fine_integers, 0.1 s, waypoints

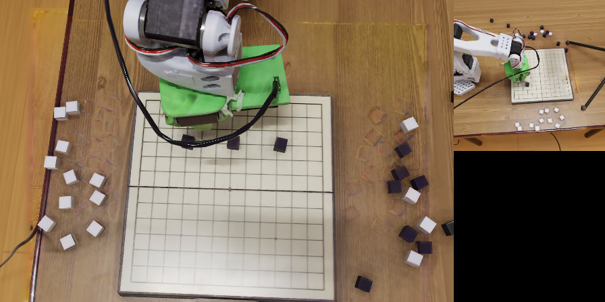R 173 -27 35, -1 0 -100, -99 -14 1, 9. Camera 297 14 417, -24 -5 -97, -3 100 -4
17342,-2690,3485,23700,-20545,-189,936

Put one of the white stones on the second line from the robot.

17209,-2993,2651,23636,-20758,51,0
